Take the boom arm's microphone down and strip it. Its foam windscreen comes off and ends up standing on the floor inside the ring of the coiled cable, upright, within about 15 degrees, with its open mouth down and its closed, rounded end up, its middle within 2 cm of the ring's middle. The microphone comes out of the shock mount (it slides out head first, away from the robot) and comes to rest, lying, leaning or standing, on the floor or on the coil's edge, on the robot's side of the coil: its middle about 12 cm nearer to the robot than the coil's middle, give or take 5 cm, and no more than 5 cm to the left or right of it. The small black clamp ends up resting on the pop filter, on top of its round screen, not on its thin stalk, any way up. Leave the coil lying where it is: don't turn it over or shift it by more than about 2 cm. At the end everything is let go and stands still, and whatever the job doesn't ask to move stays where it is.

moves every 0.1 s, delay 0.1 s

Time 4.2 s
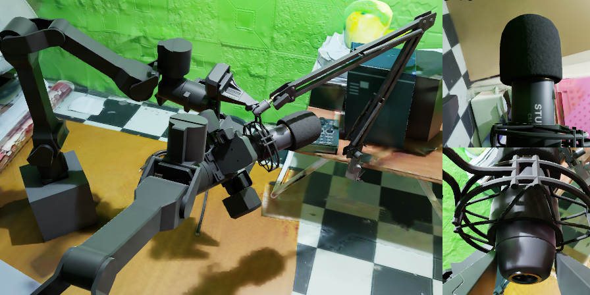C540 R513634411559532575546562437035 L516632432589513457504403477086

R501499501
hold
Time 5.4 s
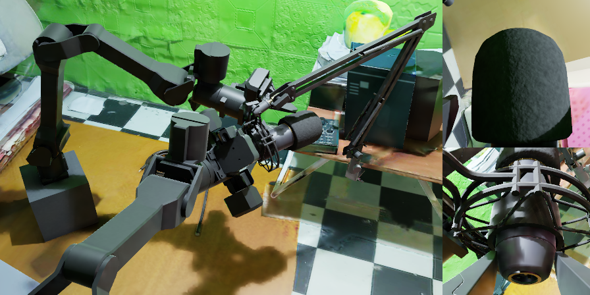C540 R513634411559532574546563437035 L537631425589514457504403477086

L507502497
L502501498
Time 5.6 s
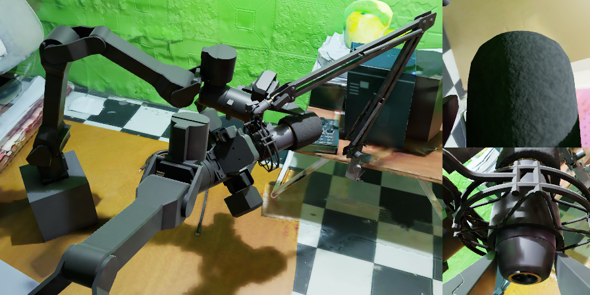C540 R513634411559532574546563437035 L539632425589514457504403477086

L501501500499499500468
L501502499499499500468
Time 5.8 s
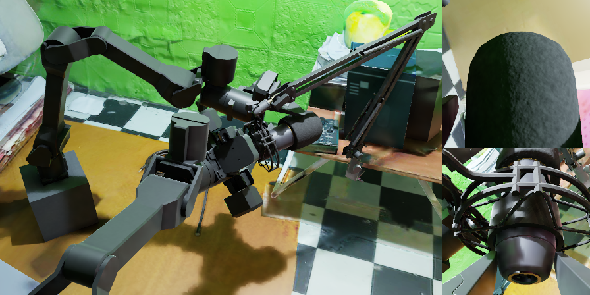C540 R513634411559532574546563437035 L539631425589514457504403477079

L501501499500500500482
L501500500500500500495
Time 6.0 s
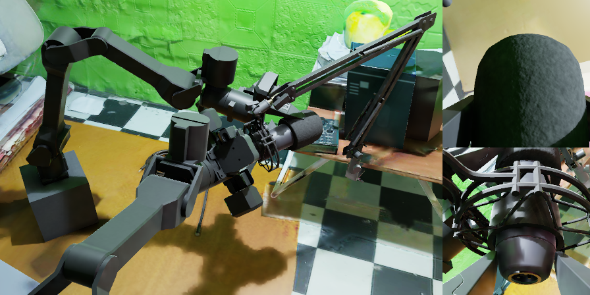C540 R513634411559532574546563437035 L539632425590514458505403478060

L501499499500500500495
L500500500500500500495
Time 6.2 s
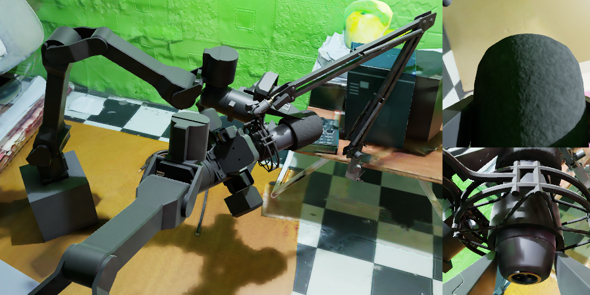C540 R513634411559532574546563437035 L539632425590514458505403478060

L501500500500500500504
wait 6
R500500500500500500495 L509499506500500500506
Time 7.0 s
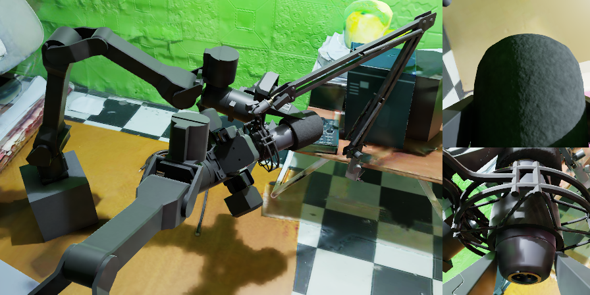C540 R513634411559532574546563437035 L539632424590514458505403478060

R500500500500500500506 L518498510
L524496514
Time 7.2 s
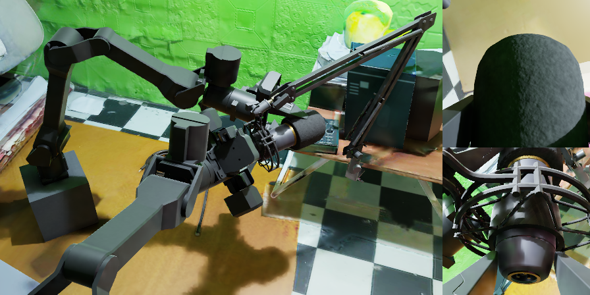C540 R513634411559532574546563437035 L543632426590514458505403478060

L525496515
L524497515
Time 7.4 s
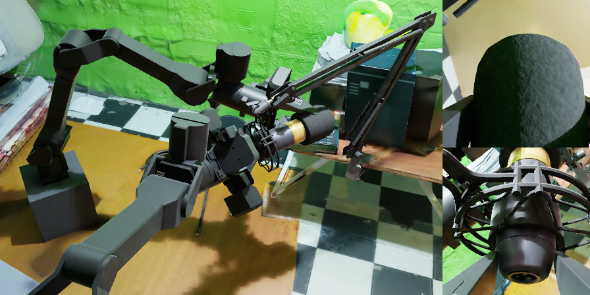C540 R513634411559532574546563437035 L548631429590514458505402478061

L522496516500499500500
L510495521500496500500
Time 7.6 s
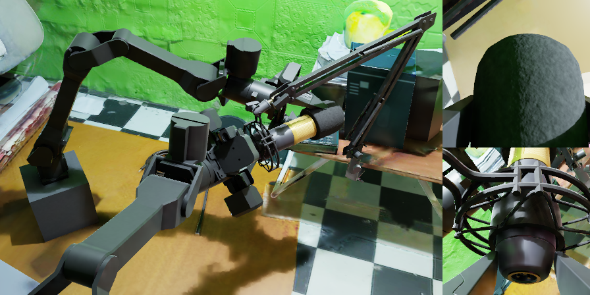C540 R513634411559532574546563437035 L552630432590514459505402479061

L500495527501493500500
L484496534503491500500
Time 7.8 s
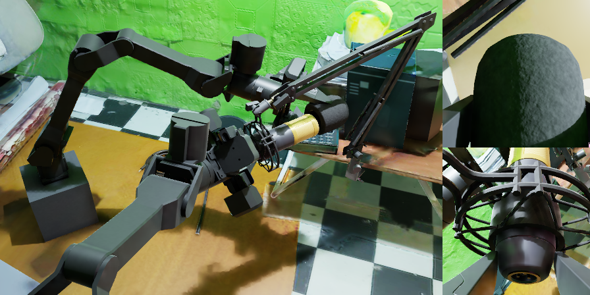C540 R513634411559532574546563437035 L553629437591514462506402479061

L473497538505491501500
R500500500500500499528 L457504531511497502500
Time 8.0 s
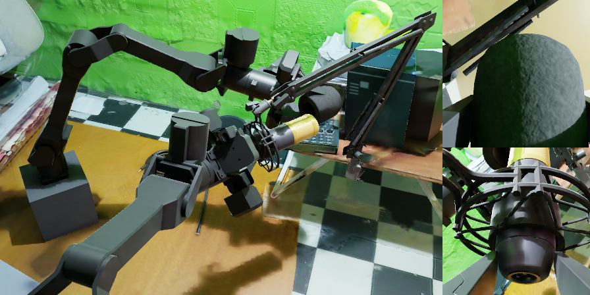C540 R513634411559532574546563437035 L548628445594515468508403476061

R500500500500500500528 L448508523517503503500
R501500500500500500519 L441517514523506506500
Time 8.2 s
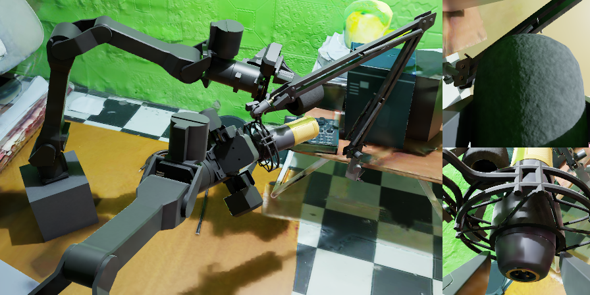C540 R513634411559531575547562437054 L540629449593519470509405469061

L438522509526505507500
R490502494 L442535498526507508500
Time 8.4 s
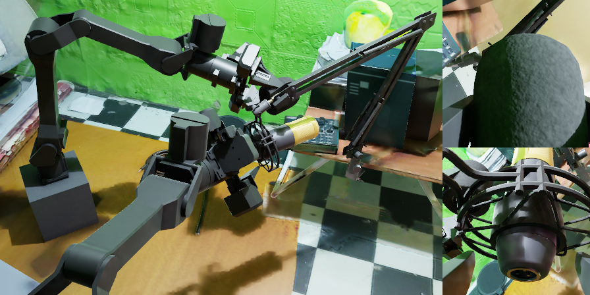C540 R513634411558531575547563438062 L525632452590530469511415449061

R481504488 L448546491525510508500
R477505480 L452554485523513508500
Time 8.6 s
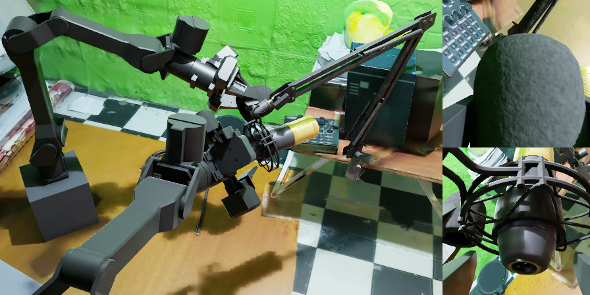C540 R509634409558531575547562438062 L514640451586540469511425434061

R479504475 L453557482522515507500
R486502463500501500519 L454557481520516506500
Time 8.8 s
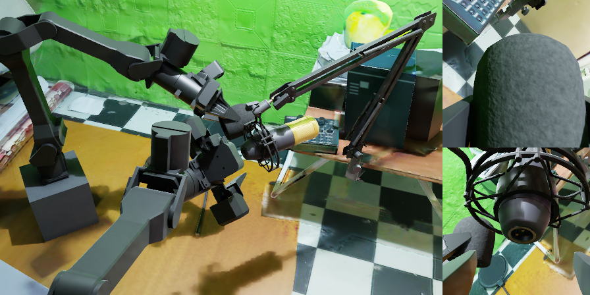C540 R505635404558531575547562438062 L504651447580549466506437423061

R492501455500500500519 L455556481519517506500
R497500462500500500515 L455557481518518506500
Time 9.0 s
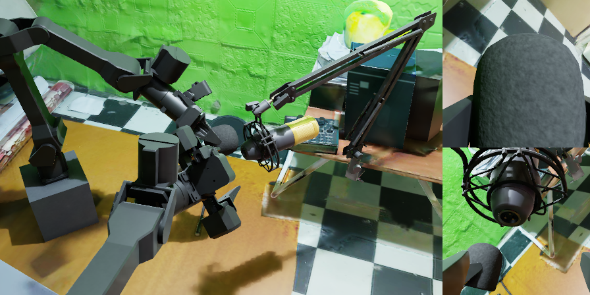C540 R503635395559531575547563437084 L495662443574557464499447415061

R498500473 L454559481517519505500
R498500487 L454559481517517505500
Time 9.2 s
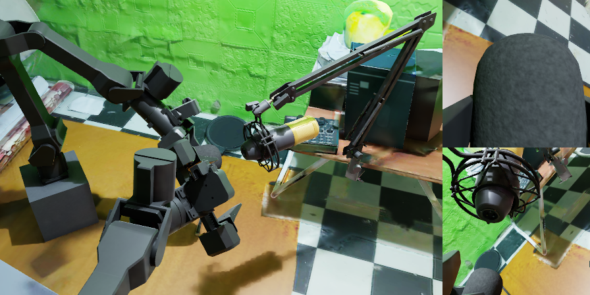C540 R502635390558531575547563438085 L485673439566564461489457410061

R500500495 L454558482519515505500
L454558482521514504500
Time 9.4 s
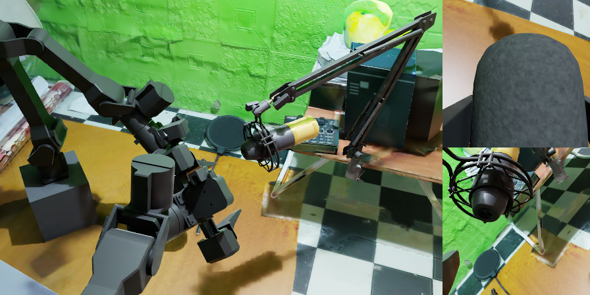C540 R502635388559531575547563438085 L476684435560570462479468408061

L454558483521514504500
L458556484520512504500
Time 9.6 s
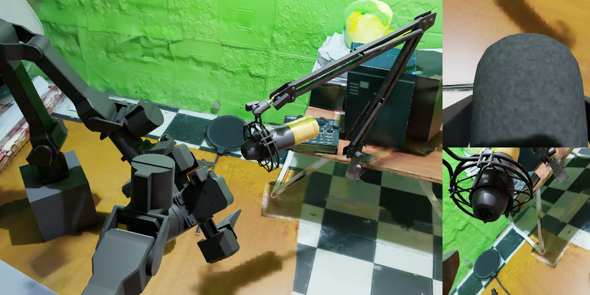C540 R502635388558531575547563438085 L466696432555577467470481407061

L460554486519511504500
L471547489513508503500
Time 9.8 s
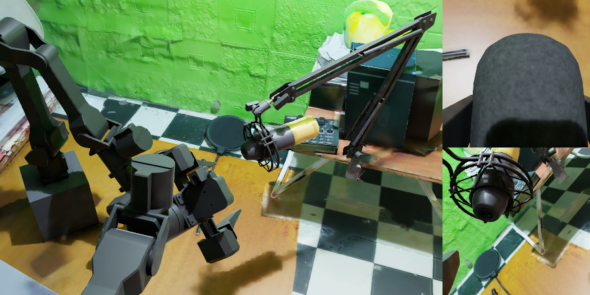C540 R502635389558531575547563438085 L458706429550582473462493408061

L480542493509505502500
L490529497504502501500
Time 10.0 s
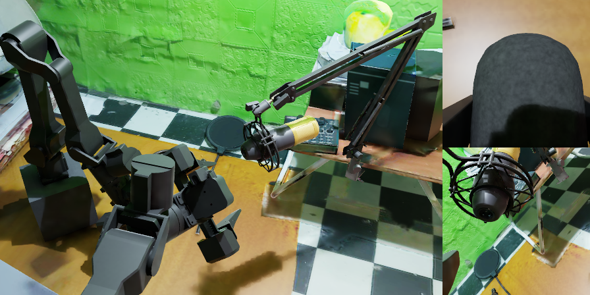C540 R502635389558531575547563438085 L454714428547585476458498409061

L495519500
L498509501
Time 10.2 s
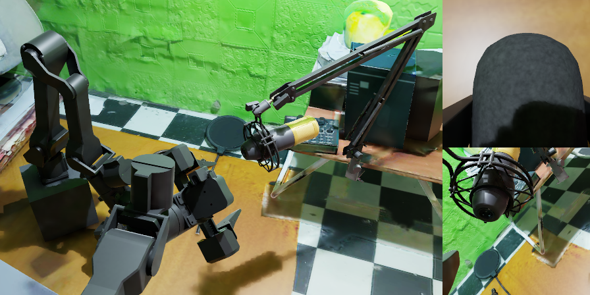C540 R502635389558531575547563438085 L453718428548585478458500409061

L499503500
hold
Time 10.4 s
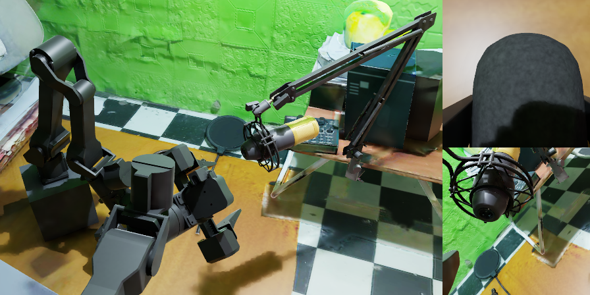C540 R502635388558531575547563438085 L453719428548585478458500409061

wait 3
L499502500
L499504500
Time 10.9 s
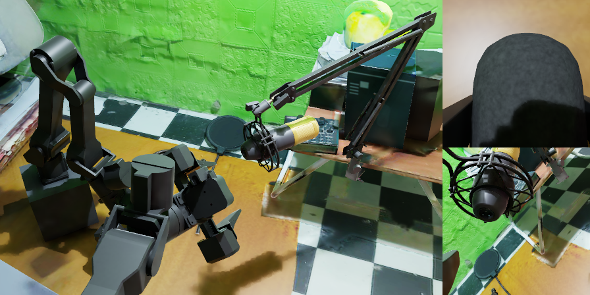C540 R502635388558531575547563438085 L453719428547585478458500409061

L500505500
L501505500
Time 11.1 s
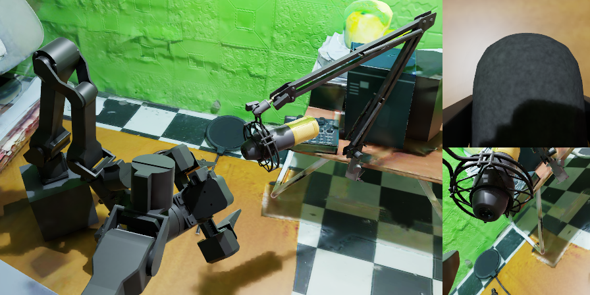C540 R502635388558531575547563438085 L453720428548585478458500409061

L500500500
L500500500
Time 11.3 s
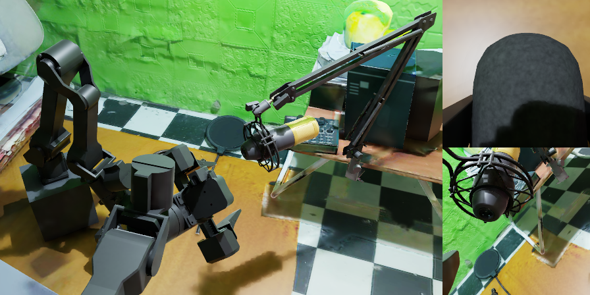C540 R502635388558531575547563438085 L453720428548585478458500409061

hold
L500500499
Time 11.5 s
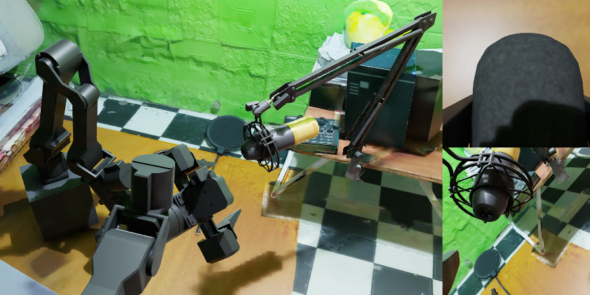C540 R502635388558531575547563438085 L453720428548585478458500409061

L500498500
L500498500
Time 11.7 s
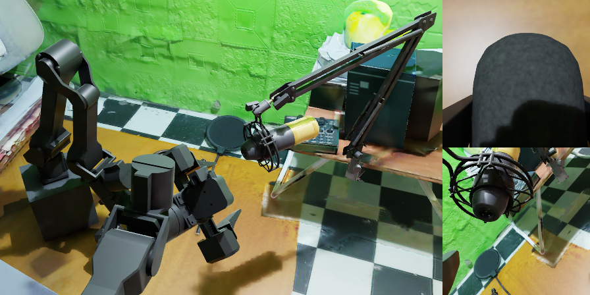C540 R502635388558531575547563438085 L453720428548585478458500409061

hold
L500499500500500500526
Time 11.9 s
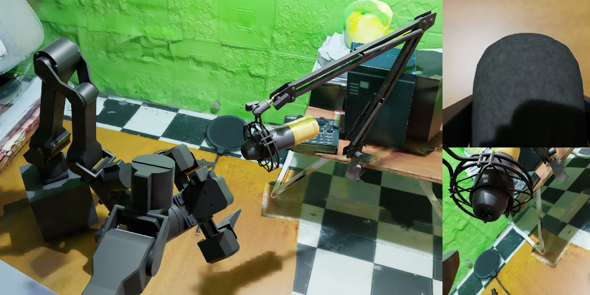C540 R502635388558531575547563438085 L453720428547585478458500409061

L500499500500500500526
L500500500505500510515
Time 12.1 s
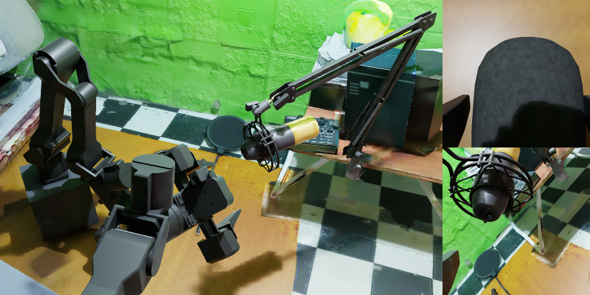C540 R502635388558531575547563438085 L453720428547585478458500409089

L500501500510500520500
L500501500513500528500
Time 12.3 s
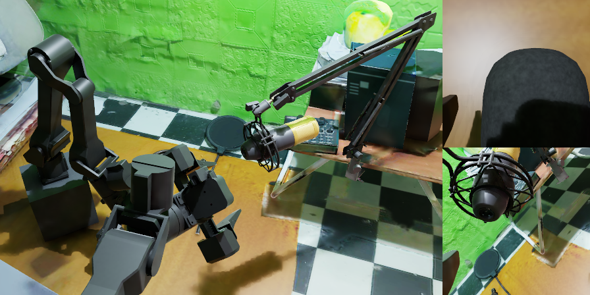C540 R502635388558531575547563438085 L452720428535592484458500409087

L501499500514500530500
L503498499514500530500
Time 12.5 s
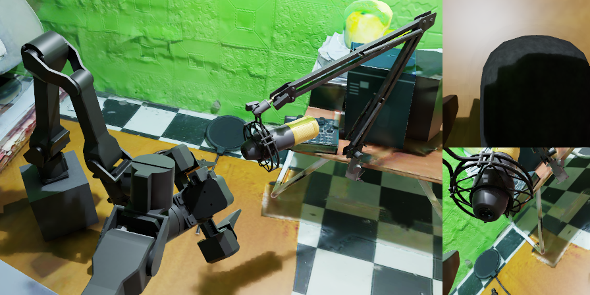C540 R502635388558531575547563438085 L453720428516598493458500409087

L501499500514500530500
L501499499515500531500
